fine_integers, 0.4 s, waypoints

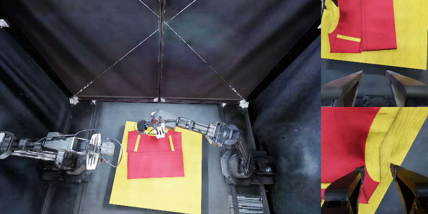R 180 0 112, 0 -1 -100, 98 21 0, 40. L 3 240 252, 1 -42 -91, -100 -2 0, 40. Camera -170 5 1137, 44 -1 -90, 2 -100 2
18002,-6,11250,19675,24409,-108,4008,297,24039,25196,20007,-19694,4391,3953

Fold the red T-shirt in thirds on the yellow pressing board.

18015,33,9140,19756,24340,-99,4010,293,24040,25178,20013,-19684,4388,3980
